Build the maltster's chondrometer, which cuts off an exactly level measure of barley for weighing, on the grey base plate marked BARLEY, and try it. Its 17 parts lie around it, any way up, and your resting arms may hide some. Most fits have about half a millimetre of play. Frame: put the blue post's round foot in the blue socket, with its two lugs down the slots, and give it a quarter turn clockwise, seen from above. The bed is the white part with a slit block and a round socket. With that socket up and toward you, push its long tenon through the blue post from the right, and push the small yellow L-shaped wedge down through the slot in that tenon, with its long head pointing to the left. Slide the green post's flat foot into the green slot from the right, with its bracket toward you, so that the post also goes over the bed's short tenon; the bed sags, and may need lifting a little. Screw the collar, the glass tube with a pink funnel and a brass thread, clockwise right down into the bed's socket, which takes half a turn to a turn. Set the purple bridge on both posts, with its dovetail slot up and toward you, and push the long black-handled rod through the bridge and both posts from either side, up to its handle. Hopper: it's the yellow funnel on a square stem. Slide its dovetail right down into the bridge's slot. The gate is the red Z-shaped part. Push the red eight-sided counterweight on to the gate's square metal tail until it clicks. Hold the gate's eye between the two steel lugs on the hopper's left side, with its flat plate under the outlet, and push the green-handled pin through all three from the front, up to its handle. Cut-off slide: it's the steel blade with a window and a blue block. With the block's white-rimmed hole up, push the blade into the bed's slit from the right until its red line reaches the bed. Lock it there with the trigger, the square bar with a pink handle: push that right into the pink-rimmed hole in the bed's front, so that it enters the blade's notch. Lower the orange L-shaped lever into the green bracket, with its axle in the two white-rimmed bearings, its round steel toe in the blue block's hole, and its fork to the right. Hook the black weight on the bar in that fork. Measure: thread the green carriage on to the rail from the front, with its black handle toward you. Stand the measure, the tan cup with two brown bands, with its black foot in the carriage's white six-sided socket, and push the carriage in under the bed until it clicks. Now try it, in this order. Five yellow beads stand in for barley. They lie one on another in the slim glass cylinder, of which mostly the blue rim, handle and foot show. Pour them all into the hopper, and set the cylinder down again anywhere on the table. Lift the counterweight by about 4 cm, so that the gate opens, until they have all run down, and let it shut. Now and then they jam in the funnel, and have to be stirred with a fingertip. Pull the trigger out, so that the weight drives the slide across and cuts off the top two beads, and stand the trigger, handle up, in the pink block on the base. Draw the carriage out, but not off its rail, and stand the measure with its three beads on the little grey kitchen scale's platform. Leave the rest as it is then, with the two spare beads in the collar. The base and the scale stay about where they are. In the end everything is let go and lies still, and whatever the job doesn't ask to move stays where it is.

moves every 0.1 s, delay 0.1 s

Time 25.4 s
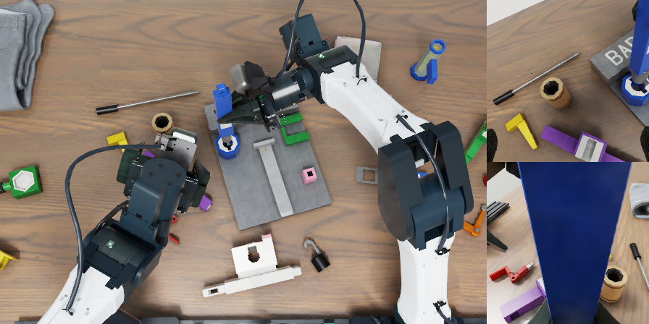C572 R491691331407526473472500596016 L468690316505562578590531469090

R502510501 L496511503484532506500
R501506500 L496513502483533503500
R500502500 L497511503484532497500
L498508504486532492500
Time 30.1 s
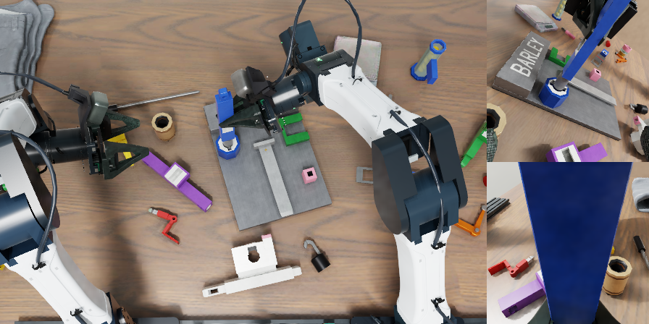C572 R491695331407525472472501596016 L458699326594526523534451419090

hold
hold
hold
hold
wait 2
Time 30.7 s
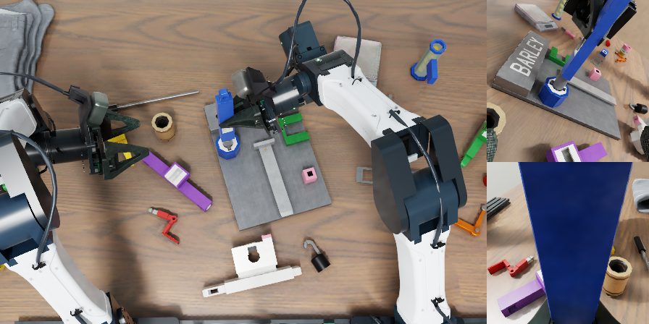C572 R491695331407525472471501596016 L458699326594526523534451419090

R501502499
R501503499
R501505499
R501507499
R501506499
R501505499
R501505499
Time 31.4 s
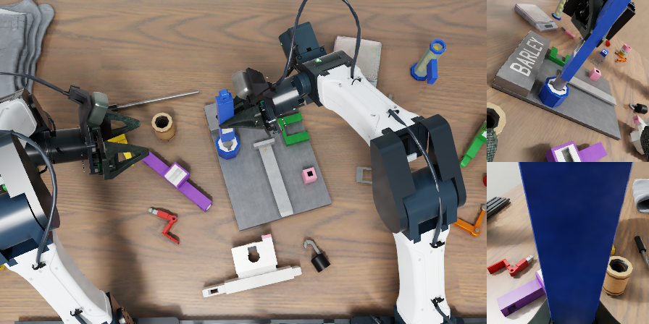C572 R491696331407524472471501596016 L458699326594526523534451419090

R501505499
R501505499
R501504499
R500504499
R500502499
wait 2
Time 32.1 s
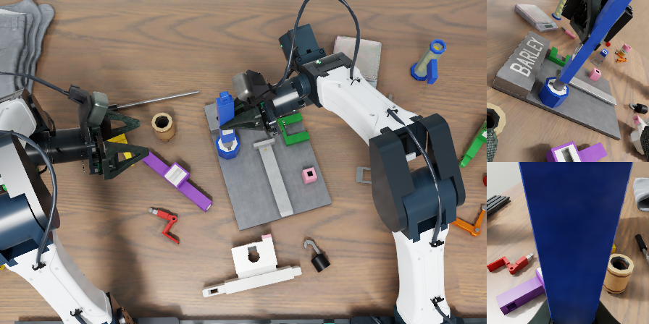C572 R492697331407524472471501596016 L458699326594526523534451419090

hold
R499505499
R499509499499500499490
R499509499
R499510500
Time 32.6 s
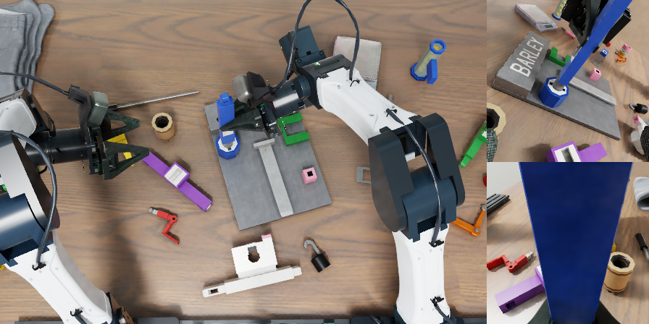C572 R492699331407524472471500596016 L458699326594526523534451419090

R499511500
R499511500
R499509500
R499507500
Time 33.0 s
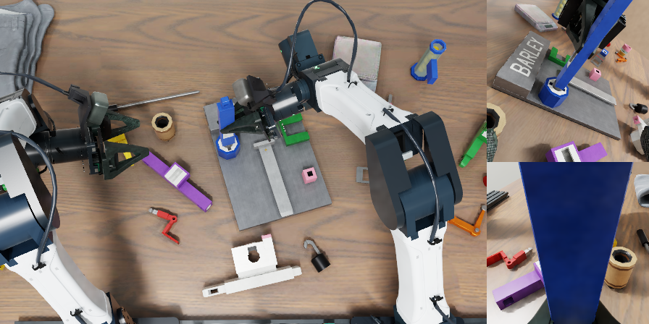C572 R492702331407524472471500596016 L458699326594526523534451419090

R499507500
R499507501
R499507500
R499505500
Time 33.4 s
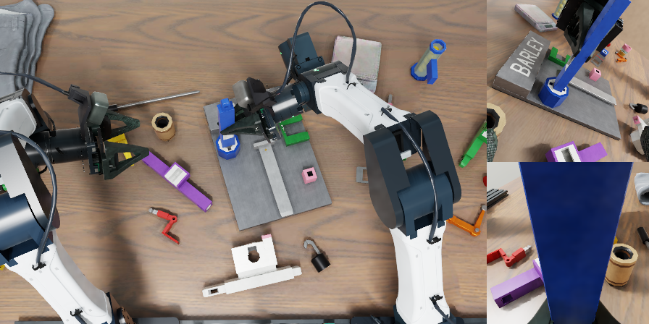C572 R492703331407524472471500596016 L458699326594526523534451419090

R499504500
R499504500
R500504500
R500504500
R499504500
R499504500
R500504500
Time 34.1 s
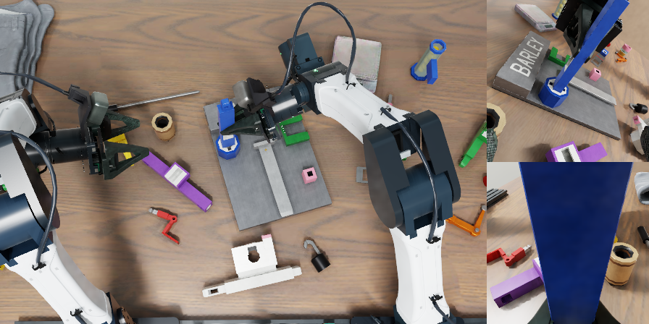C572 R491703331407524472471501596016 L458699326594526523534451419090

R500504500
R500503500
R500504500
R500503500
R500503500
R499502501499507499490
R499501501499514500490
R499501501498520497490
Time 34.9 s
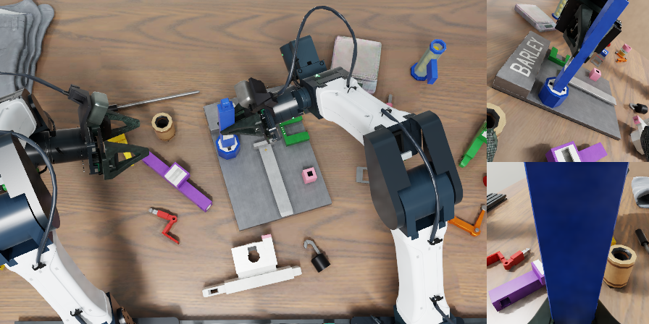C572 R492703331405519476475499597016 L458699326594526523534451419090

R499502503496523493490
R499502504496525493490
R500502505495527494490
R500502505495528495490
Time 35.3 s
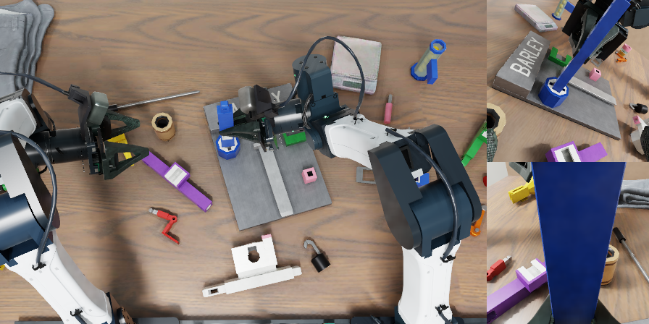C572 R491703331402520496496498600016 L458699326594526523534451419090

R501502505495528495490
R501502506495528496490
R502502506495528497490
R502502506495528497490
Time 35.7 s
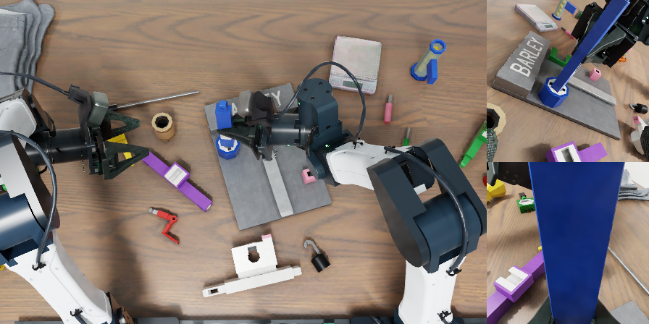C572 R491703332404521520520499598016 L458699326594526523534451419090

R502502505496528497490
R503501505496529498490
R503501505496529498490
R504501505496529499490
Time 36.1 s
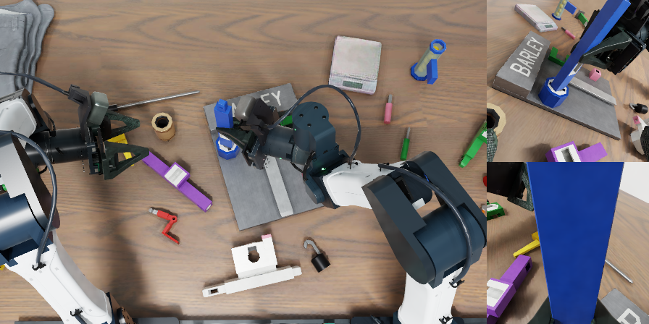C572 R490703333412522543544500590016 L458699326594526523534451419090

R504501504497528499490
R504501504497528500490
R504501504497529500490
R505501504497529500490
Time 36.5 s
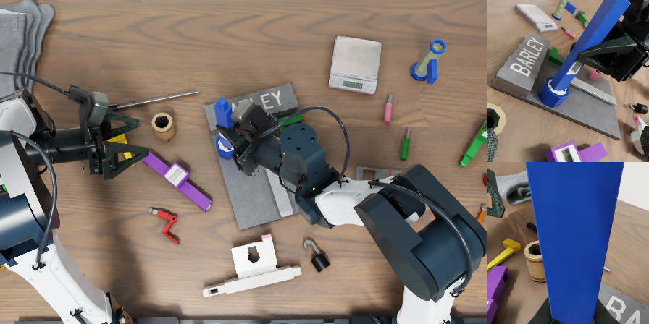C572 R491703334428523566568500574016 L458699326594526523534451419090

R504501503497528500490
R505501503497528500490
R505500503498528501490
R505500503498527501490
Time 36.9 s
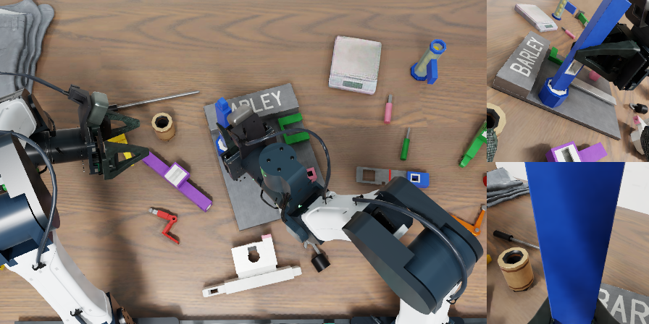C572 R491703335446523581583500556016 L458699326594526523534451419090

R505500503498526501490
R505500502498526502490
R505500502499526502490
R504500501499519502490
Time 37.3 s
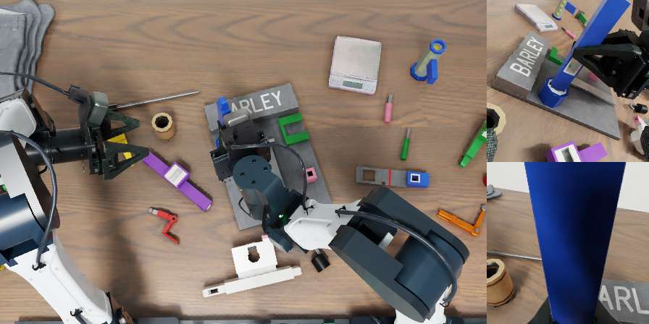C572 R492703335468524592594500533016 L458699326594526523534451419090

R503500501499511502490
R502500500499506501490
R500500500499504501490
R500500500499503501490
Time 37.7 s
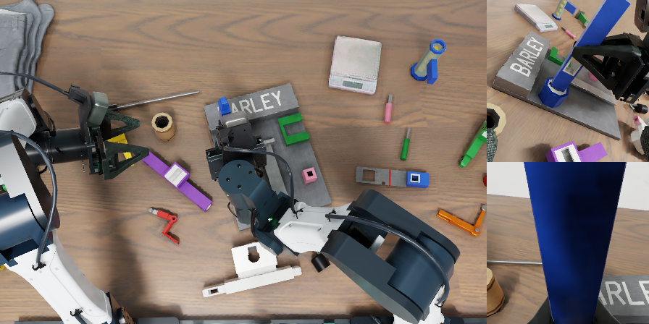C572 R492703335474524594596500527016 L458699326594526523534451419090

R500500500499503501490
R500500500499503502490
R500500500499503502490
R501500501500501501490
R502500502500500500490
R502501502500500499514
R502501501500500499514
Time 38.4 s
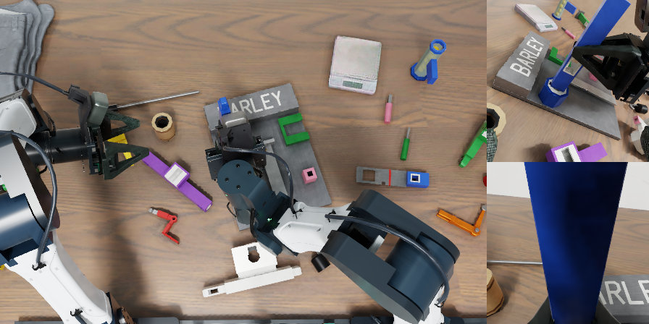C572 R492703335475524594597500526017 L458699326594526523534451419090

R502501501500500499511
R502493502
R502490502
R502490502
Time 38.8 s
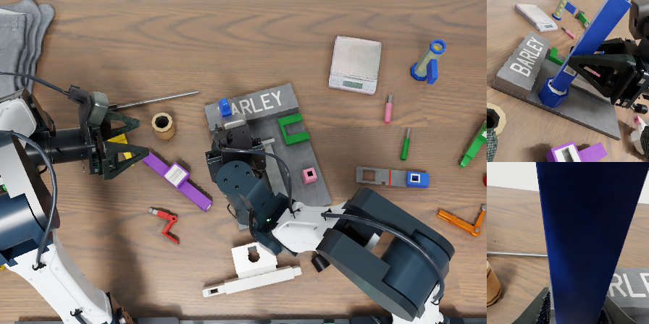C572 R492706335474526593596499527028 L458699326594526523534451419090

R503489496
R503488489
R505486484
R503482482502500503500
R504481485502501503500
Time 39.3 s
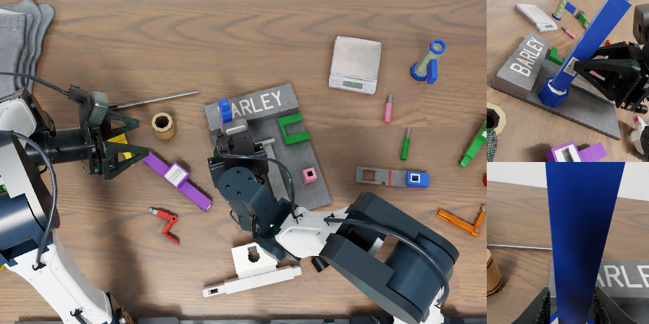C572 R493706331473527592596498528028 L458699326594526523534451419090

R505484488502502503500
R505486490502502502500
R505488490502502502500
R505487491502502502500
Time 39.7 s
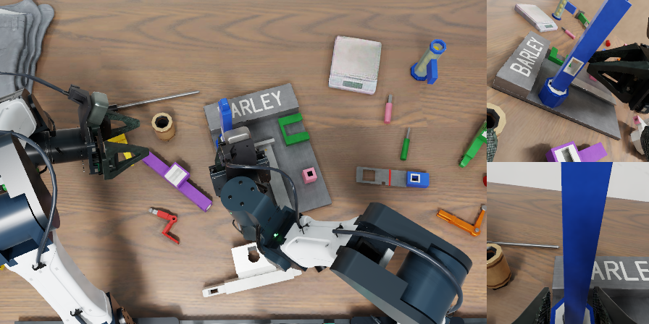C572 R494704327473527592596498529028 L458699326594526523534451419090

R505487491502502502500
R505487492502502502500
R504489495502502502500
R503490497502502502500
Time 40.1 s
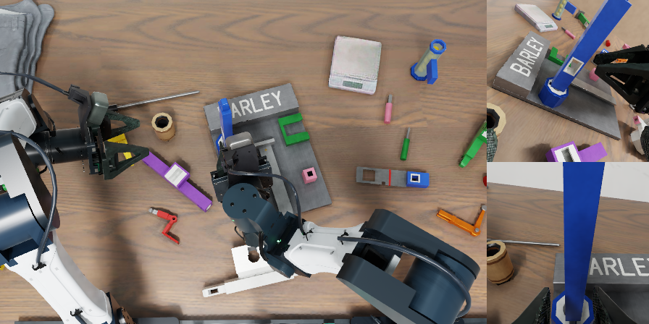C572 R495703325473526593596498529028 L458699326594526523534451419090

R503490499502502502500
R502490499501502502500
R502490499501502502500
R502489499502502502500
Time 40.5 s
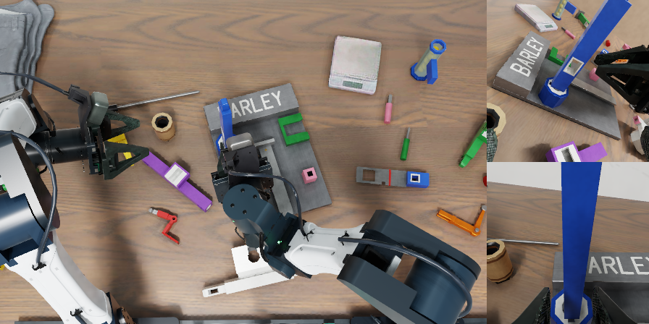C572 R495703325473526593596499528028 L458699326594526523534451419090

R501490499502502502500
R501495499
R501497500
hold
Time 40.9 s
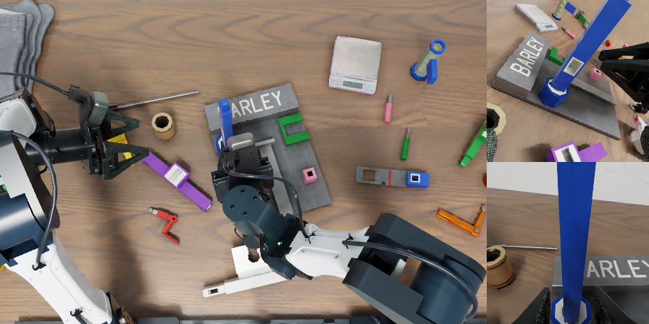C572 R495701325474525593596499527028 L458699326594526523534451419090

hold
hold
hold
hold
R505503494499495494520
